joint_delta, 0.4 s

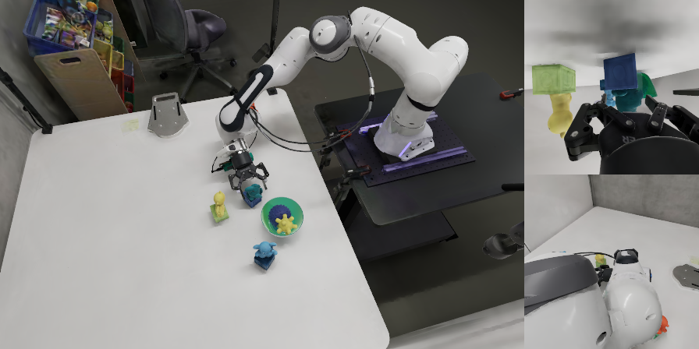R joints -54 82 43 -85 9 113 -125, 559 38 75, -14 93 -35, -99 -12 9, 87. Camera 679 550 1040, -15 -52 -84, -96 27 0

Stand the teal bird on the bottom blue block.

R471442508487511453515501
